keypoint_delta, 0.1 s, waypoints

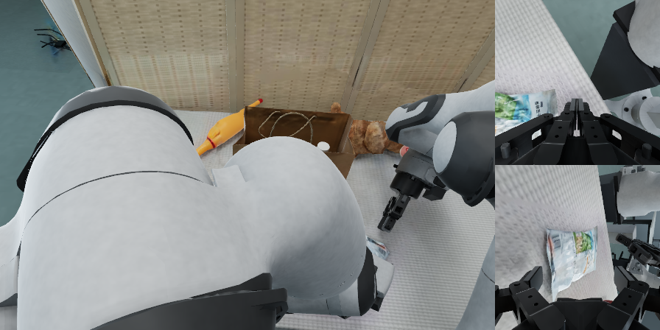R 392 719 372, -46 57 -68, -32 -82 -47, 85. L 269 727 177, 35 90 -24, -57 0 -82, 2. Camera 789, 2 78 63, 100 -3 0

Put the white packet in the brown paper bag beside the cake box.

R471508516501506505497500499 L456524537541471476536471469
